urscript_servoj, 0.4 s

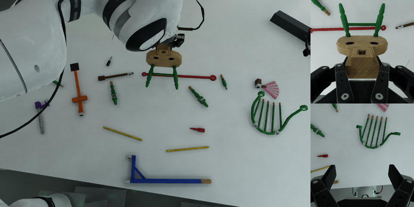R joints 0 -3 -2 -92 -1 89 4, 539 -419 391, -3 -1 -100, -8 -100 2, 87. L joints -26 16 -12 -92 22 129 132, 641 39 263, 41 0 -91, -4 100 -2, 54. Camera 140 8 756, 45 5 -89, 14 -99 1
servoj([-0.0019, -0.0549, -0.0364, -1.6021, -0.0220, 1.5489, 0.0664]) # right
rq_move(1) # right
servoj([-0.4616, 0.2868, -0.2152, -1.6130, 0.3799, 2.2492, 2.3110]) # left
rq_move(99) # left

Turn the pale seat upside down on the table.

servoj([-0.5707, 0.3889, -0.1619, -1.4141, 0.4374, 1.9897, 1.9177]) # left
rq_move(217) # left
